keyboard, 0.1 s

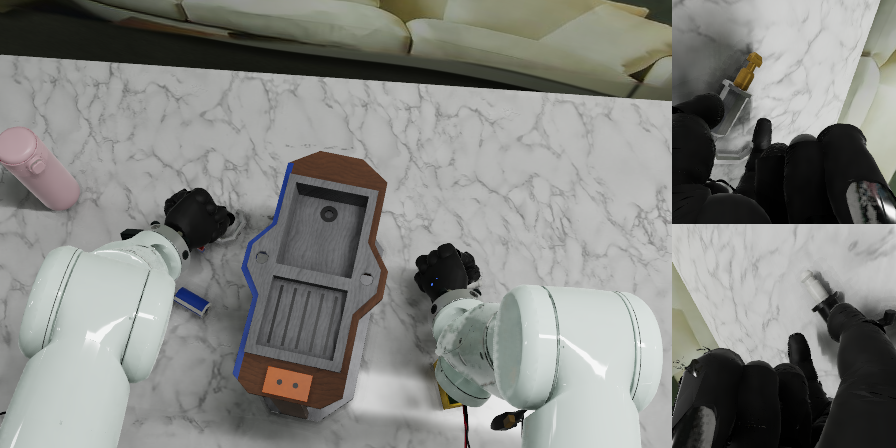R 188 1077 297, 15 99 3, 21 0 -98, 33, tips 11 -127 190, 10 -167 187, -10 -138 116, 10 -132 107, 20 -121 92. L -232 1081 398, -21 97 14, 56 0 83, 40, tips -9 130 194, -5 180 199, -10 135 108, 3 134 100, 19 124 93. Camera 1122, 0 94 34, 100 0 0

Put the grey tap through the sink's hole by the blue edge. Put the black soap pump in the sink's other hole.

R> d1 f2 w1 l1 z2 L> z2
